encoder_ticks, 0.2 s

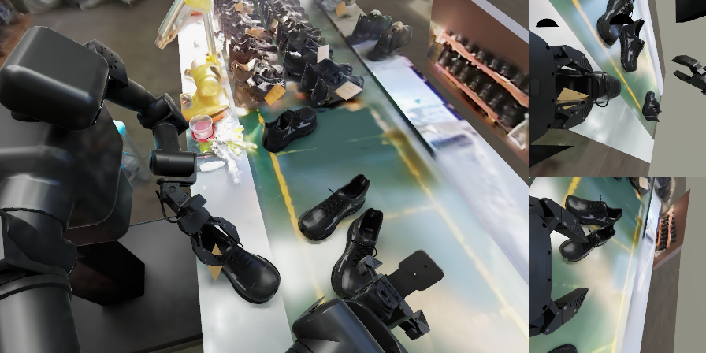R joints -102 -70 107 -92 -99 37 -6, 622 -356 233, 64 20 -74, 30 -95 0, 107. L joints -21 33 -75 -131 49 39 45, 259 -143 88, 55 -61 -58, -74 -67 0, 76. Camera 303 -427 864, 13 56 -82, 97 -22 0
884,1253,3261,999,923,2465,1977,107,1809,2421,1196,556,2605,2494,2563,76

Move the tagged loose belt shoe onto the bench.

884,1253,3261,999,923,2465,1977,108,1809,2421,1196,556,2605,2493,2563,101
